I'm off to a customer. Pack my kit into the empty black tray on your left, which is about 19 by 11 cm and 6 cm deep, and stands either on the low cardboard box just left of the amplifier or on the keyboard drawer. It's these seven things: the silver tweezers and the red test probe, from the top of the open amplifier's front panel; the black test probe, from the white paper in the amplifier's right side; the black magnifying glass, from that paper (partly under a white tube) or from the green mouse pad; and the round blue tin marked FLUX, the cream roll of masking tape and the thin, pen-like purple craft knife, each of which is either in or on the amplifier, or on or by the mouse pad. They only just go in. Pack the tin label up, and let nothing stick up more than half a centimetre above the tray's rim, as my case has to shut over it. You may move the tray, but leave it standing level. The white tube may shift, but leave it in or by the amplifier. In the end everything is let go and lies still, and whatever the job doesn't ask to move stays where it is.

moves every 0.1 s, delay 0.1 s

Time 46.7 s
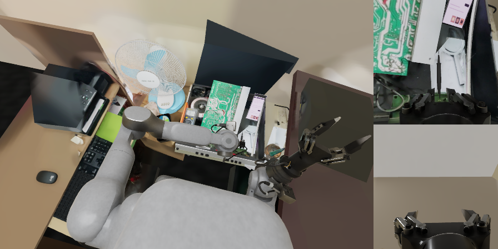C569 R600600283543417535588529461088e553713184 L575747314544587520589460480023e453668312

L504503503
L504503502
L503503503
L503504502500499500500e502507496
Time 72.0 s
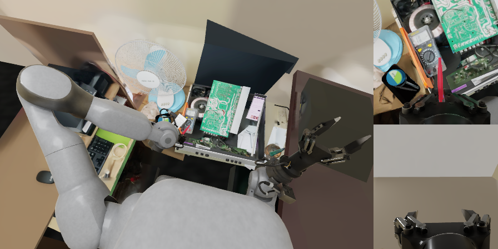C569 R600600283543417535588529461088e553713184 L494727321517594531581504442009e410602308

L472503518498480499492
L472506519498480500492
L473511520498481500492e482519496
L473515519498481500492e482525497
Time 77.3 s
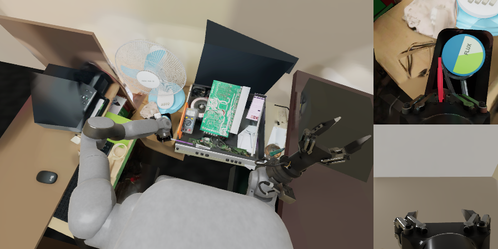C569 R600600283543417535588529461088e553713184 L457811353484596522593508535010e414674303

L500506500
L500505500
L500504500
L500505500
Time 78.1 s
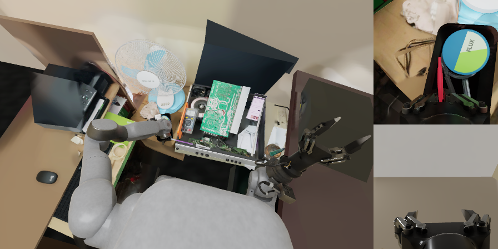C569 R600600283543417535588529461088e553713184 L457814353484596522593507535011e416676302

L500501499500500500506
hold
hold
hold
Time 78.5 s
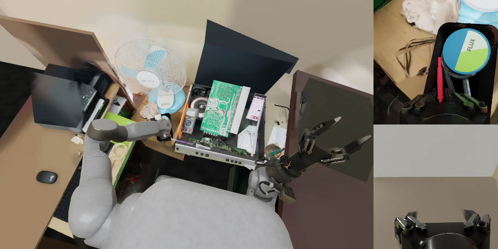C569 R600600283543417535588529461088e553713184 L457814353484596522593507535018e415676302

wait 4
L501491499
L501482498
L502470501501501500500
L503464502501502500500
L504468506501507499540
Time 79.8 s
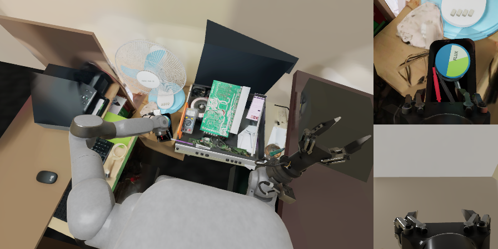C569 R600600283543417535588529461088e553713184 L460798357493596529599504513073e405667303

L498497513503518499515
L500498513503519498500
L500497514503518498500
L495498509501510500500
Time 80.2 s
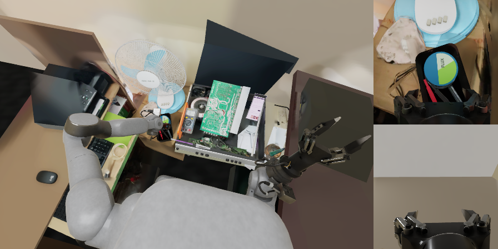C569 R600600283543417535588529461088e553713184 L461798362505594534599501484087e402663302

L497498508501508500500e495500497
L500498510502511499500e494500496
L498499508502510499500
L496500505501506500500
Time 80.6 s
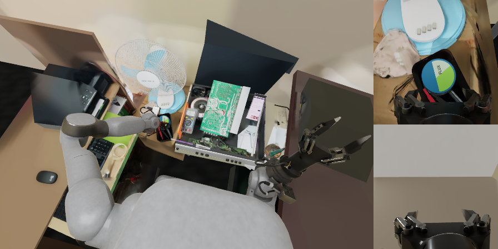C569 R600600283543417535588529461088e553713184 L461797365511593535596500471087e401662302

L497499505501505500500
L498498507501507499500
L497499507501507499500
L496499507501505500500
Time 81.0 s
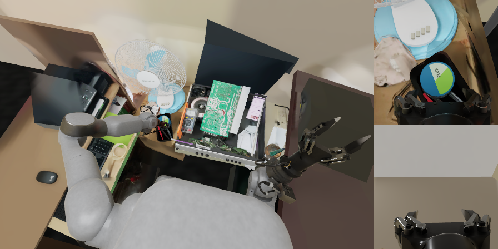C569 R600600283543417535588529461088e553713184 L462797367515593535593499462087e400662302

L497499505501503501500
L498498504501503500500
L500499502
L498499502
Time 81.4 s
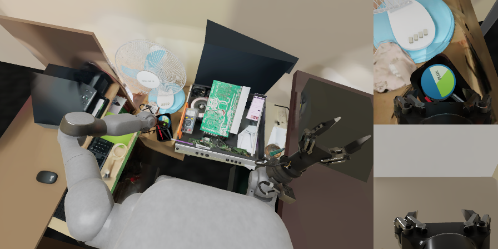C569 R600600283543417535588529461088e553713184 L462797367517592535591499458087e400661302

L498499502
L498499502
L498499502
L499499501
hold
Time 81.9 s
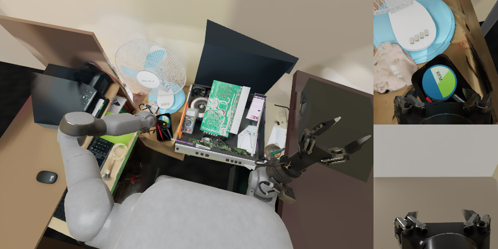C569 R600600283543417535588529461088e553713184 L461797368517592535591499458087e401661303

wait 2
L502508505
L505515510499500500500
L505520509
L503519508
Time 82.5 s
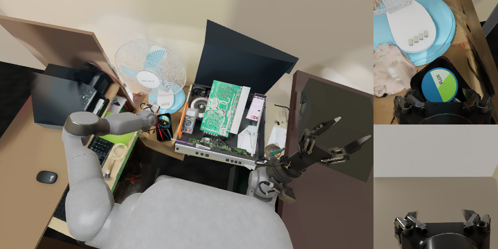C569 R600600283543417535588529461088e553713184 L463801371517592534591499458087e404664303

L501515505
L502512504
L502511503
L502510503
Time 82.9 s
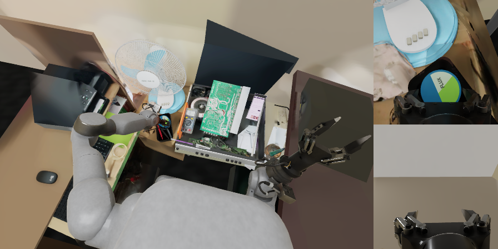C569 R600600283543417535588529461088e553713184 L463806373517592534591499458087e409667304

L501506501
L501504501
L501504500
L501504500499501500483
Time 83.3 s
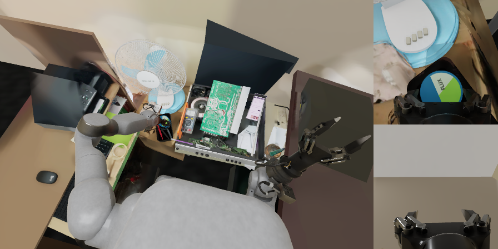C569 R600600283543417535588529461088e553713184 L463808374517592534591499459087e411669304

L501502499499501500483
L501501499500500500488e499504497
L500501499500500500490e498504497
L500501499500500500490
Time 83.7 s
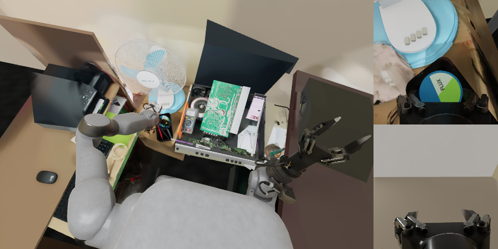C569 R600600283543417535588529461088e553713184 L464808374517593534591499458081e411669304

L500501499500500500490
L500499499499500501490
L500498499497500502490
L501496499495500503490
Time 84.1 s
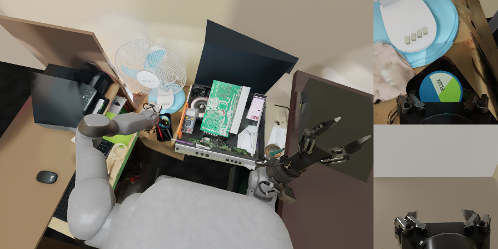C569 R600600283543417535588529461088e553713184 L463808373516594532591499458081e412669305

L502495502494500504490
L502494504493500504490
L501495505492500504490
L500496505493500504490
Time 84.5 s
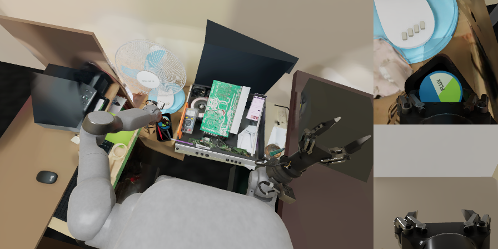C569 R600600283543417535588529461088e553713184 L464807372510597520591499458081e417668307

L500496505494499504490
L501497504496499502490e516495508
L501498505e509495505
L497499505
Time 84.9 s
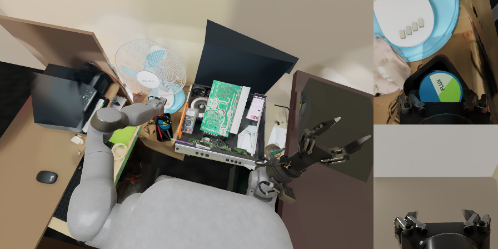C569 R600600283543417535588529461088e553713184 L464807372507599514591500458081e422668309

L499499503
L501499502
L501499502
L501499501
hold
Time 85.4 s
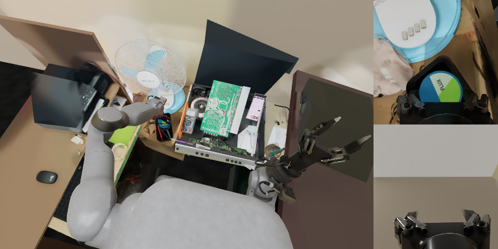C569 R600600283543417535588529461088e553713184 L464807373507599514591500458081e423667310

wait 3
L499502499
L499503499
L499505498
L500505499
L500505499e509496505
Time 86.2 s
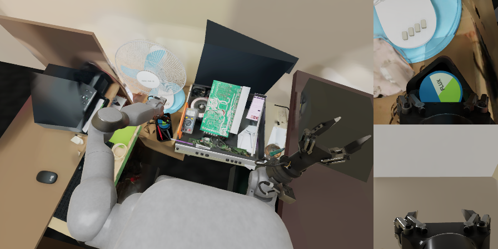C569 R600600283543417535588529461088e553713184 L464808373507599514591500459081e423668310

L500505499e510494505
L498502501
hold
hold
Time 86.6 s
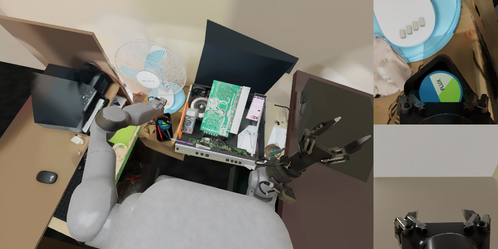C569 R600600283543417535588529461088e553713184 L464809372507599514591500458081e426667311

hold
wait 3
L500500500500500500514
L500500500500500500508
L500500500500500500507
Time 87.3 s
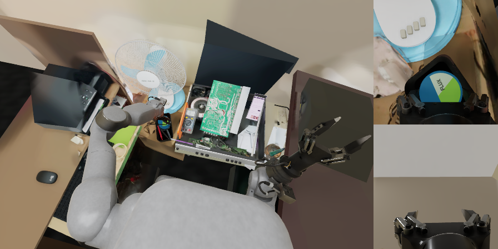C569 R600600283543417535588529461088e553713184 L463809373507599514591500458086e426667311

hold
hold
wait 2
L500491499
L500482498
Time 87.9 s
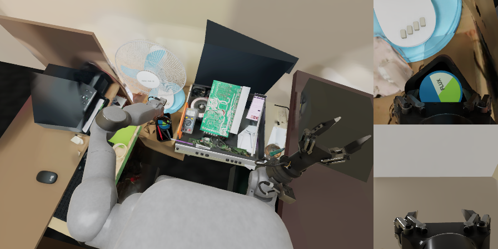C569 R600600283543417535588529461088e553713184 L463807372506599514591500459088e423663311

L500467497
L502457495
L505447494
L507442492e475456502
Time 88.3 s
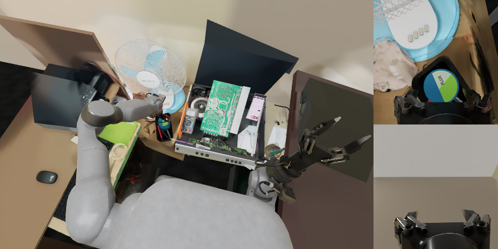C569 R600600283543417535588529461088e553713184 L463792371506599514591501459088e415654312

L508440491e478455501
L506441491
L505442489
L506441490
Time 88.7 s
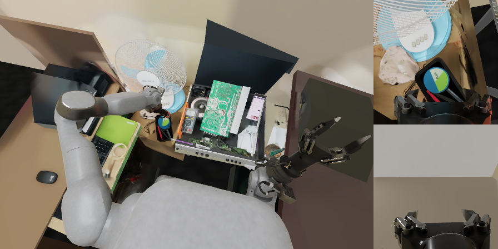C569 R600600283543417535588529461088e553713184 L464768368506599514591500459088e405638311

L504446489502502498500
L500452488504503496500e475465484
L488458477506506492460e456468468
L479461470509509488460
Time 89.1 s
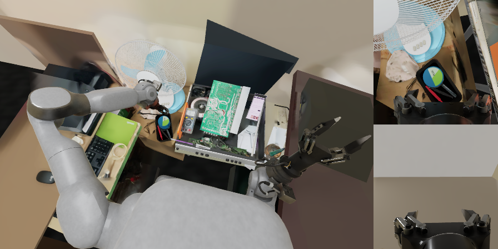C569 R600600283543417535588529461088e553713184 L464748364513597520589497455077e392627302

L476472466508507489460
L481480467507506490469
L485483472507506491480
L481490471506506493491e468503449
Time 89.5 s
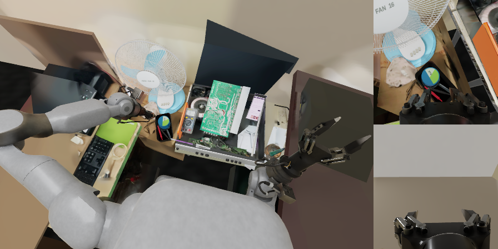C569 R600600283543417535588529461088e553713184 L454738352529591529583491445029e372624280

L481495470506506494500e472506446
L479498470506505494500
L479499470505505495500
L479500469504505496500
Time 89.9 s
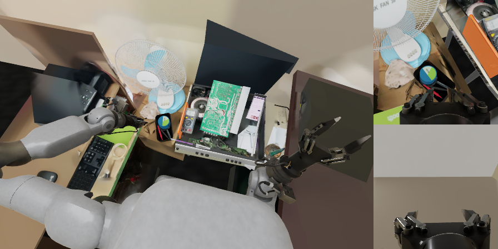C569 R600600283543417535588529461088e553713184 L445736341539585534577490437027e362628258

L480500470504505497500
L479500471503504498500
L479500470502504499500
L479500471502503500500
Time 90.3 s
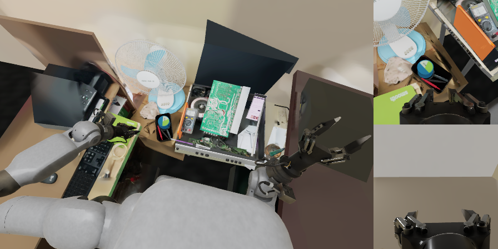C569 R600600283543417535588529461088e553713184 L437736329544583535571492431027e358632237

L479500471501503502500e501489464
L479500470500504503500e502482471
L478501469500504504500
L477501469499503506500
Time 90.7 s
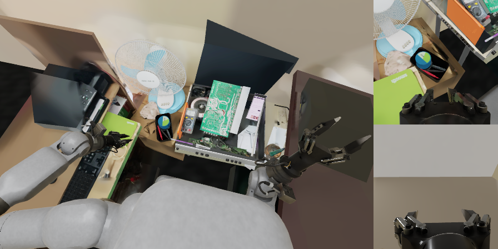C569 R600600283543417535588529461088e553713184 L428737317543584534568495427027e358630222

L478500469497503507500
L480500471497504506500e505478483
L488500482498502504500e502479494
L489503483497502505500
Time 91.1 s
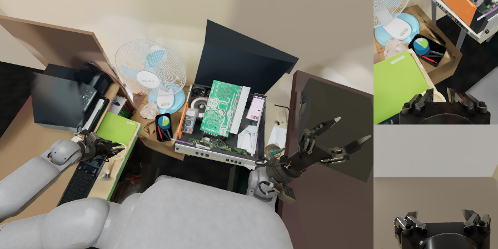C569 R600600283543417535588529461088e553713184 L420737306537588529565498424027e360624213

L488504483497502505500
L488504483497501505500
L490504486498501505500e502485501
L493503488498501504500e501484504
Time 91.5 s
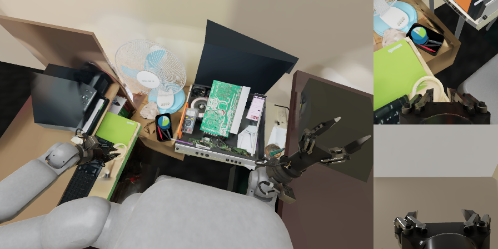C569 R600600283543417535588529461088e553713184 L416738301532591526563500423027e361621212

L495503489498501503500
L497501494
L496502496499501502500
L496502495e500491506
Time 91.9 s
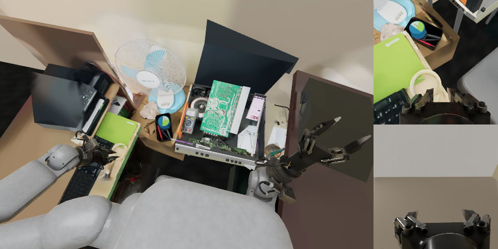C569 R600600283543417535588529461088e553713184 L414739299529593524562500422027e361617213

L497503494e500489507
L496503494499501502500
L497503495
L498502497499500502500
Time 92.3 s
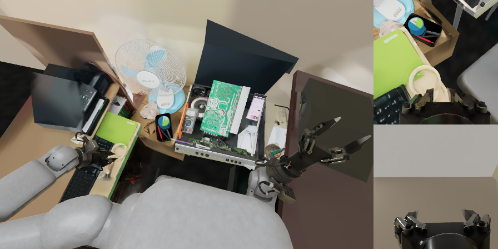C569 R600600283543417535588529461088e553713184 L413740297528593523562501421027e361614215

L498502497
Le500495504
Le500495504
hold
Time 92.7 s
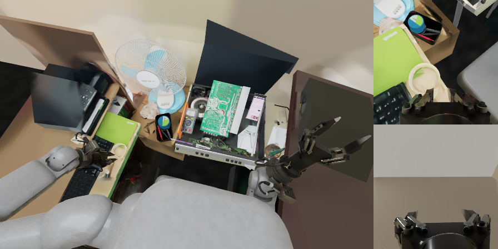C569 R600600283543417535588529461088e553713184 L412741296527594522562501422027e361614216

hold
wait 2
L506508504
L510516508
L507512504
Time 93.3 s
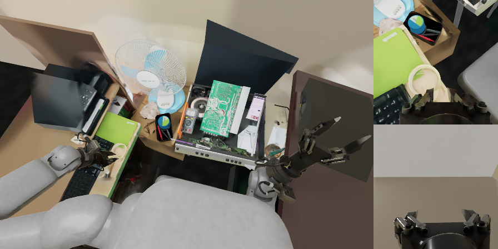C569 R600600283543417535588529461088e553713184 L415744298527594522562501421027e360615219

L504511503
L504514505e497502522
L505514505499501500500e497501524
L502511502
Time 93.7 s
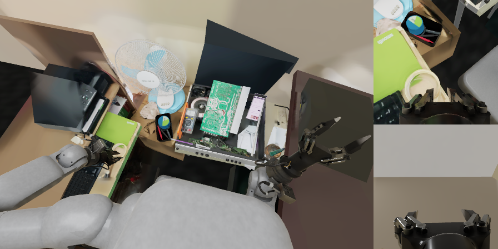C569 R600600283543417535588529461088e553713184 L418748300527594522561500421027e359617227

L501509503
L501508501
L500507500
L500507500
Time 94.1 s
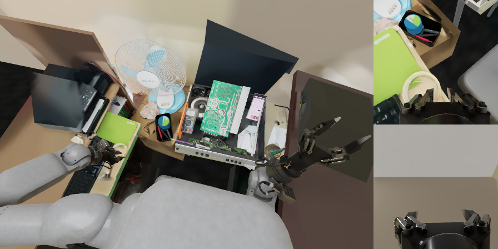C569 R600600283543417535588529461088e553713184 L418751301527594522561500421027e358618231

L500507501
L500504500
L499504500
L499505500
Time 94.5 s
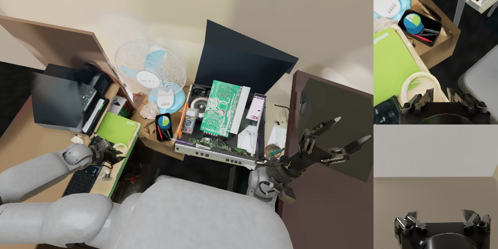C569 R600600283543417535588529461088e553713184 L419753301527594522561501421027e358619233

L499504499500500500474
L499502499500500500474e501496505
L498501499500500500484e501496504
hold
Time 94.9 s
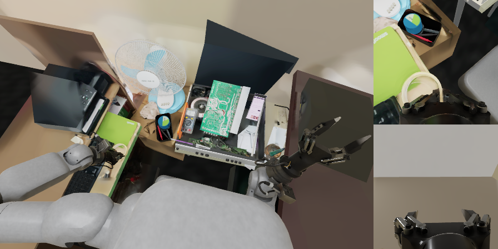C569 R600600283543417535588529461088e553713184 L419754301528594522561501421005e358618234

hold
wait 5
L499493500
L499485500
L504472503
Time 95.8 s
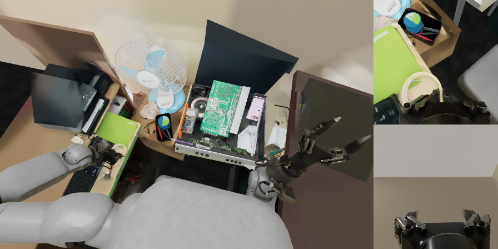C569 R600600283543417535588529461088e553713184 L418752300527594521561500421005e359617232

L507463506502499499496
L516458516506496495496
L525457523509493491496e505485483
L530470527509493491496e502492499
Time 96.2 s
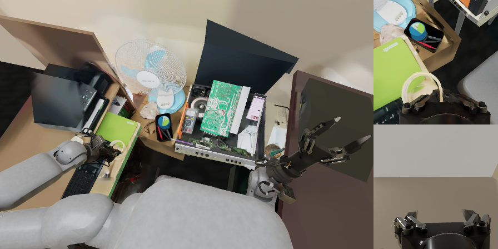C569 R600600283543417535588529461088e553713184 L422736306531591529567501425005e360614225

L529485525508493492496
L530491523507494492496
L530494522505494494496
L532495524503495495496
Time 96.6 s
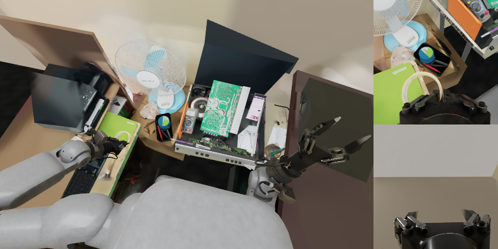C569 R600600283543417535588529461088e553713184 L432732316535584541575501433005e359615229

L533496524503495494496
L532497524501495497496
L531498523499496499496e500518539
L533496525500497499496
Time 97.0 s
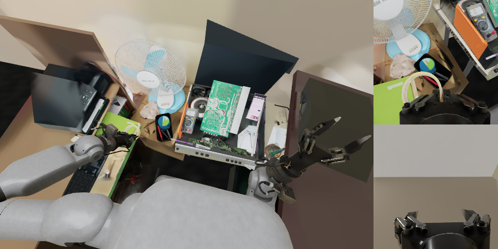C569 R600600283543417535588529461088e553713184 L444732325536583544580498440005e359623241

L530503523498497501496
L530509521496497502496
L529507523497497502496
L527512521496498504496
